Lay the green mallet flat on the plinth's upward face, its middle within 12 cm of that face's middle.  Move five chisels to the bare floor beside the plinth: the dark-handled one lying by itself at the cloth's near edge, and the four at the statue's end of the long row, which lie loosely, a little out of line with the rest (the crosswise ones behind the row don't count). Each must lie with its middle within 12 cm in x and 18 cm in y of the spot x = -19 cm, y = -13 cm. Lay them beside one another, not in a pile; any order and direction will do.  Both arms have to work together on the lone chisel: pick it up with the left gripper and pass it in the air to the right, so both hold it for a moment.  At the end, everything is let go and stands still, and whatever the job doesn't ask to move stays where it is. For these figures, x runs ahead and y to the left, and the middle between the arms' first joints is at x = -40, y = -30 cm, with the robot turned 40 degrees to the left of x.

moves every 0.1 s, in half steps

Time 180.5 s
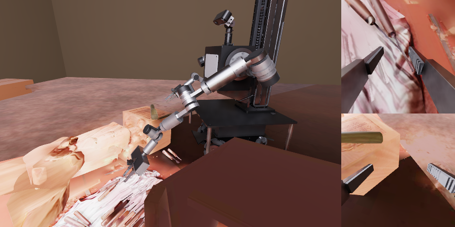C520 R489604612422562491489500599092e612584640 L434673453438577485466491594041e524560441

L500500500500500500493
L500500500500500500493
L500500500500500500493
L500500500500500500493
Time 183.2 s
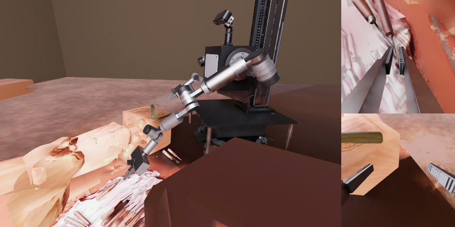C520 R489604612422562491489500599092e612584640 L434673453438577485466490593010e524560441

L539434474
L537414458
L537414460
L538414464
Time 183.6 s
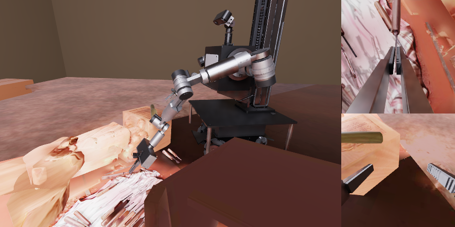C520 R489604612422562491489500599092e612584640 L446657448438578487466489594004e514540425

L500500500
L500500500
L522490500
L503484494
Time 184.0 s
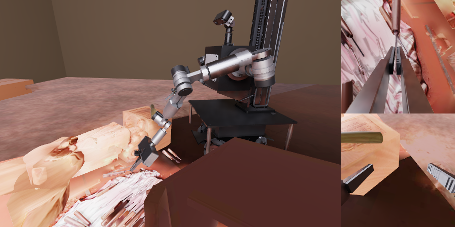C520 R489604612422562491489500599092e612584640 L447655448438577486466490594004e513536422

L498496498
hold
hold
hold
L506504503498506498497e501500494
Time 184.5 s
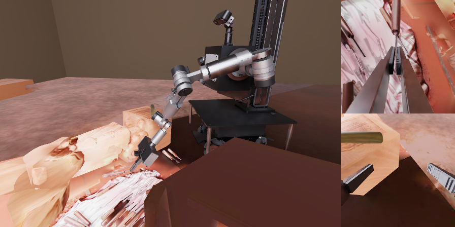C520 R489604612422562491489500599092e612584640 L447655447438577486467490594004e514536422

L523512515494522495497e502502486
L549520528487544492497e505504474
L576524543483562492497e506508464
L598524559483574494497e509510457
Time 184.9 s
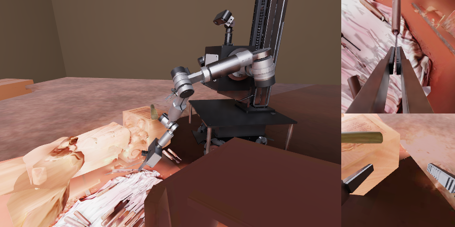C520 R489604612422562491489500599092e612584640 L456658453439579497495499600004e514537418

L617518573486584496497e511510453
L632506581490588499497e513508451
L638492584494584501497e515508451
L634478581499576506497e515508455
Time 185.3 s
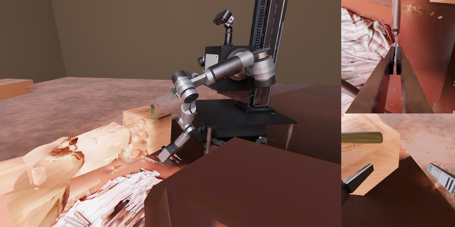C520 R489604612422562491489500599092e612584640 L487659472449580531561508579004e517539407

L619470572503564508497e514506463
L593470555505550507497e511504471
L555480532504528504497e508502481
L521492512502510502497e503502492
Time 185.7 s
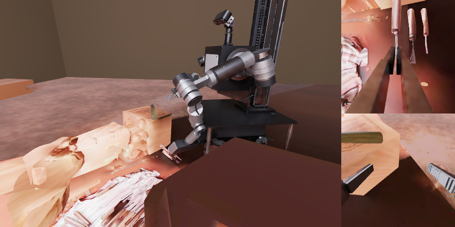C520 R489604612422562491489500599092e612584640 L504654482458578547581509557004e519540402

L504498502
hold
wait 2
L496522502e506520503
L494572503e519562508
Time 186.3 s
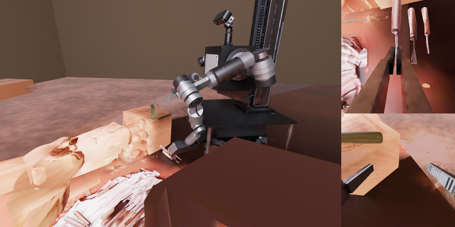C520 R489604612422562491489500599092e612584640 L502658482458577548582510557004e520543402

L502612500e533594514
L512598497e531578513
L512546499e515536508
L506510503
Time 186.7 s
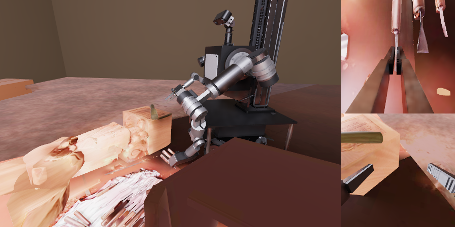C520 R489604612422562491489500599092e612584640 L504673482458577547582509557004e525555404

hold
hold
hold
L500500500500500500531
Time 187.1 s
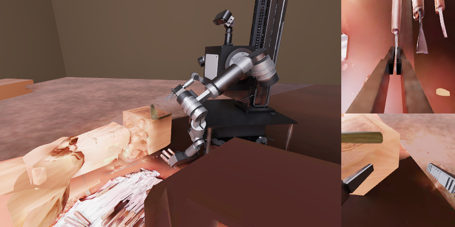C520 R489604612422562491489500599092e612584640 L504673482458577548582509557008e525556404

L500500500500500500531
L500498500500500500523
L500500500500500500510
hold
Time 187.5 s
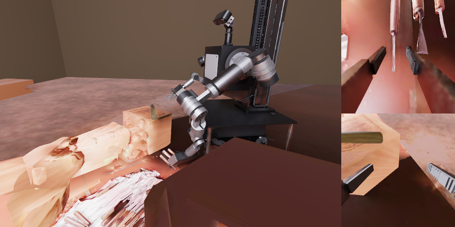C520 R489604612422562491489500599092e612584640 L504673482458577548582509557034e525555404

hold
hold
L497472506
L493446511
L487436513
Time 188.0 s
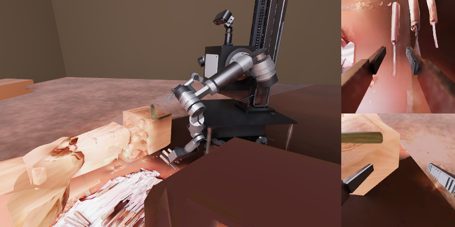C520 R489604612422562491489500599092e612584640 L503667484458577548582509557034e523551404

L487436513
L489436513
L489436513e489456491
L491464505e497478488
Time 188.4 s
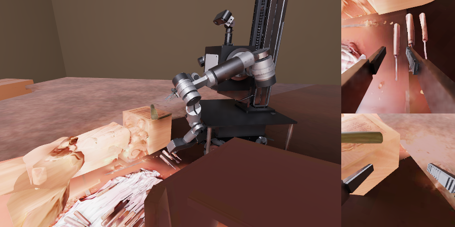C520 R489604612422562491489500599092e612584640 L501653487459577548582509556034e518541404

L496490500
L500500500
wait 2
L492502499500498500500e500502502
L470508497500492500500e499504506
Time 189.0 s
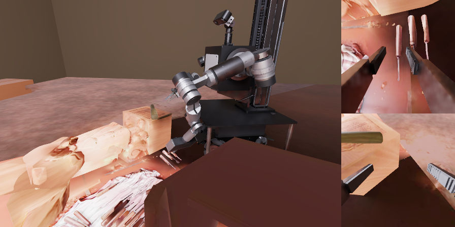C520 R489604612422562491489500599092e612584640 L500653487458577548582510557034e518540404

L441514491500482502500e499510512
L417520487500474504500e498516520
L397522483500468504500e499520524
L382522475500462502500e499522528
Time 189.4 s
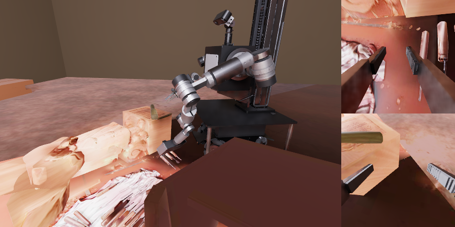C520 R489604612422562491489500599092e612584640 L480657483447576537567512573034e518543408

L375520466502456502500e500524532
L374518458506452503500e502526534
L379516450508448503500e502528536
L388516443508446503500e504528539
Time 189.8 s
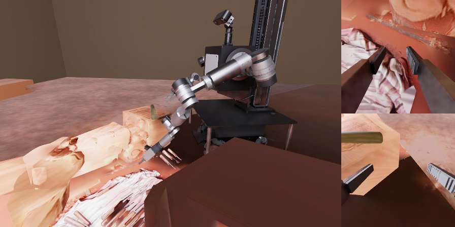C520 R489604612422562491489500599092e612584640 L453661472435574518536509593034e518548415

L402514437508446501500e506526539
L419514431510448499500e506524537
L433514430510450501500e506522535
L449512432510454501500e506520533
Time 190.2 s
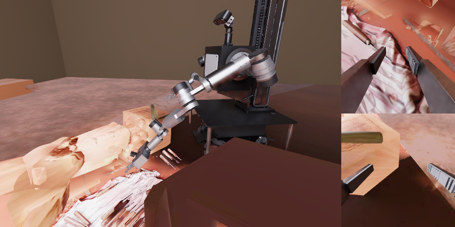C520 R489604612422562491489500599092e612584640 L437663459431573499503504600034e519553422

L466512442510460499500e505516527
L477510449508466499500e506512521
L488510462506476501500e504510517
L494506479504486500500e503506508
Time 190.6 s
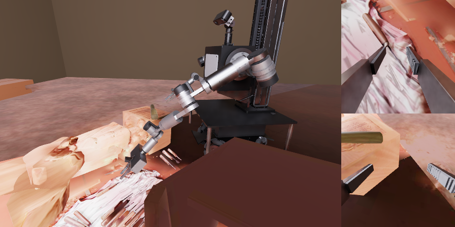C520 R489604612422562491489500599092e612584640 L432665448433573486476497597034e521556427

L497502492e502502502
hold
hold
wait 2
L500506500e502504504
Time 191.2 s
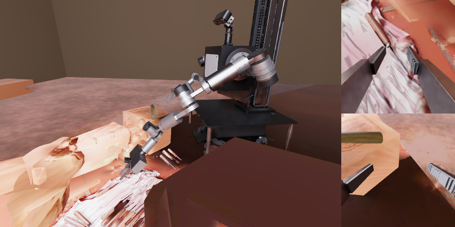C520 R489604612422562491489500599092e612584640 L432665447434573485475497597034e521556427

L498520498e506512517
L496532500502502500500e513522532
L498536502e516526538
L498532500e518524538
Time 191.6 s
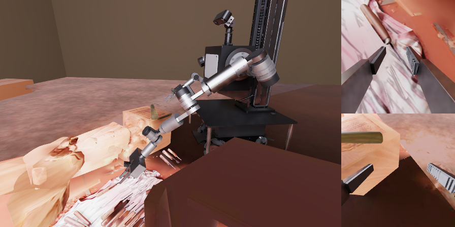C520 R489604612422562491489500599092e612584640 L431671446434573486475496597034e523560433

L500520502e513516526
L502508502e505506509
hold
hold
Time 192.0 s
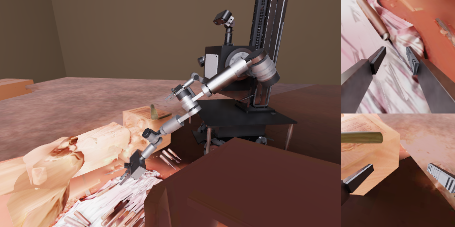C520 R489604612422562491489500599092e612584640 L431673447434574486475496597034e525562436

hold
hold
L500500500502500500467
L500500500502500500467
L500500500500500500476
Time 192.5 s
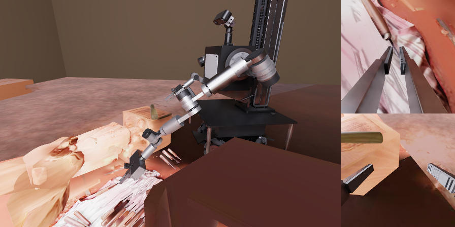C520 R489604612422562491489500599092e612584640 L431674446434574486475496597011e525562436

L500500502500500500489
hold
hold
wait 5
L520468486
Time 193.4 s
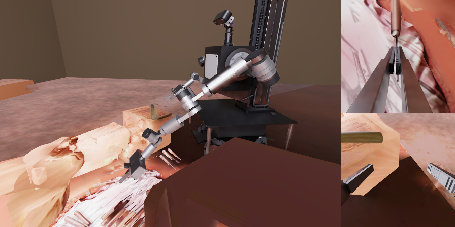C520 R489604612422562491489500599092e612584640 L432673448434574488476495597003e524561433

L539434474
L544414453
L541416456
L540418462
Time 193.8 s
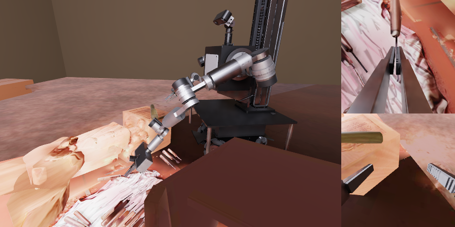C520 R489604612422562491489500599092e612584640 L442657441434574488476495597003e519547412

L540418464
L521450476e508474447
L503484490e509504477
hold
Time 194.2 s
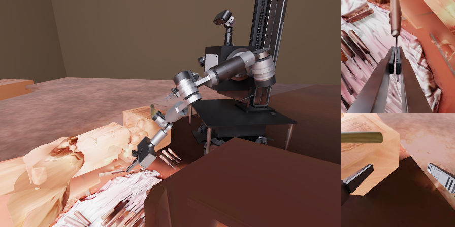C520 R489604612422562491489500599092e612584640 L445648437434574487475495597003e519540402

hold
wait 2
L502504504500504500498e500502498
L510514515498514496498e503504492
L525524531497528492498e506504487
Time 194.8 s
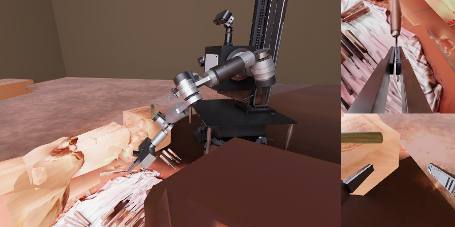C520 R489604612422562491489500599092e612584640 L447650439434575491483496598003e520541401

L539532545497542490498e510504479
L554536556497552488498e513506473
L568536562499558490498e515506472
L581532569501564492498e518506468
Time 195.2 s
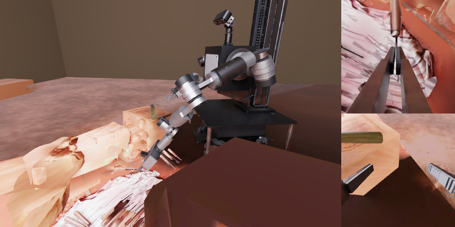C520 R489604612422562491489500599092e612584640 L459657452442580515523498597003e522542396

L591526570503566494498e520506468
L599518569506566497498e520506468
L601506566508564501498e520506468
L600496559510558503498e519504470
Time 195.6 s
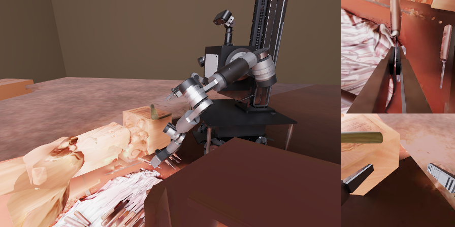C520 R489604612422562491489500599092e612584640 L480660467457579544566495575003e526543390

L591490550511550505498e517504476
L576488541511540505498e514504479
L557488529508530505498e512502485
L534492516506516503498e507500491
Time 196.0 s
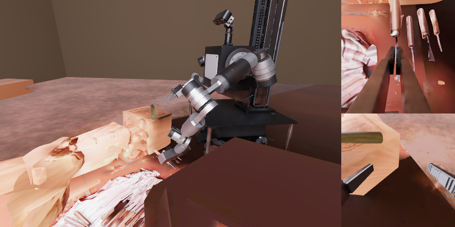C520 R489604612422562491489500599092e612584640 L494658474468574559584493554003e529544386

L513496506e502500496
hold
hold
hold
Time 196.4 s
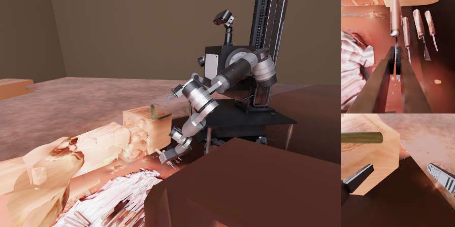C520 R489604612422562491489500599092e612584640 L495658475469573560585493552003e529544385

hold
L498518502e499514508
L496560502e506546523
L502590500e515572532
L510576501e515560528
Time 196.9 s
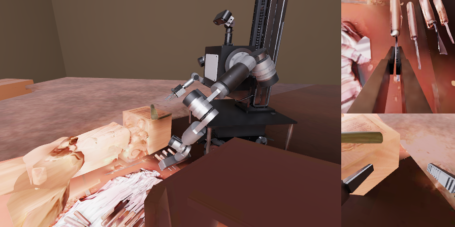C520 R489604612422562491489500599092e612584640 L495670474469574560585494553003e531553389

L510534503e506528515
L504508502
hold
hold
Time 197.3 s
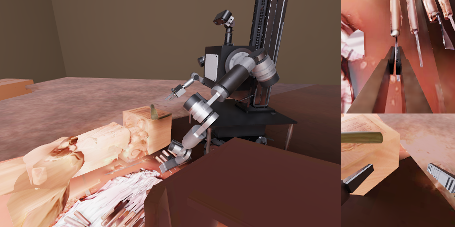C520 R489604612422562491489500599092e612584640 L495673475469574560585493553003e532556390

hold
L500500502500500500532
L500500500500500500532
L500500500500500500523
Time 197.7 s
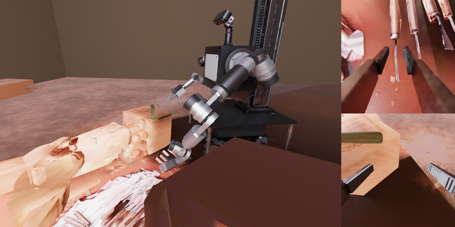C520 R489604612422562491489500599092e612584640 L496673475469574560585493552024e532556391

L500500500500500500510
hold
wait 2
L505470491
L510440483
